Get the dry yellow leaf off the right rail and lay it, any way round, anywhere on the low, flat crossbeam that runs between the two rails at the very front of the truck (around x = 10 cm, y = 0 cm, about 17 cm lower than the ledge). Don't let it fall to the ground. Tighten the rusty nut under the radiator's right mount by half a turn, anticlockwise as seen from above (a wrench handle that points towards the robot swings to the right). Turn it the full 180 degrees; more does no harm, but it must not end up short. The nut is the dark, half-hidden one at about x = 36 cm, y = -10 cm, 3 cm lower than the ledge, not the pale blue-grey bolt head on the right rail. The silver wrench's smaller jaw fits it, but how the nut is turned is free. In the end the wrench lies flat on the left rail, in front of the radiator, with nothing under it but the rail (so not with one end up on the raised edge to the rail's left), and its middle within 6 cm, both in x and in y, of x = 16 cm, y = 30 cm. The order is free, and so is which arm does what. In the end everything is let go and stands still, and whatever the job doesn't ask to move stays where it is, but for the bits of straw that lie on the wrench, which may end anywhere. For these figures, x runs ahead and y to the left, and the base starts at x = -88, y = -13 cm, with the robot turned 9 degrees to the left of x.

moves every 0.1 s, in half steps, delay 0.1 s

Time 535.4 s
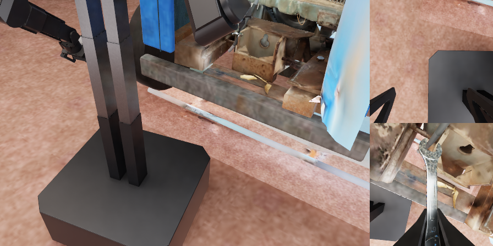C540 R543625530517591537598487487014e522570436 L390683573514592536593500464099e356590503

R454502546503502503490
R434504561507502508490
R454498546509500505490
R462502545508502503490
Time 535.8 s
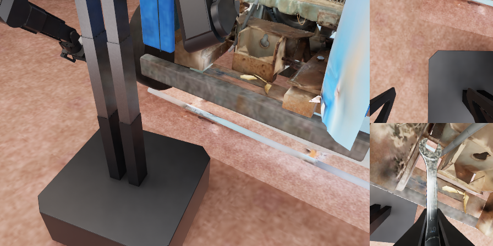C540 R534627538516591538598489484014e517579441 L390683573514592536593500464099e356590503

R460510550504504500490
R449512566509504505490
R455520565509506505490
R469526564507510501490
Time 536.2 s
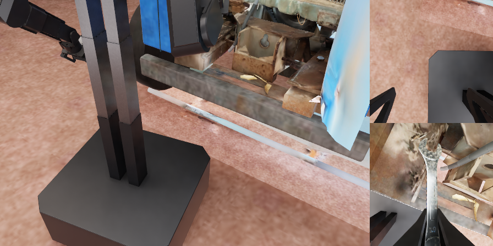C540 R527628547518589541598489481014e511589449 L390683573514592536593500464099e356590503

R472526559506508504490
R471528561506508504490
R476530563504510500490
R471528563506508504490
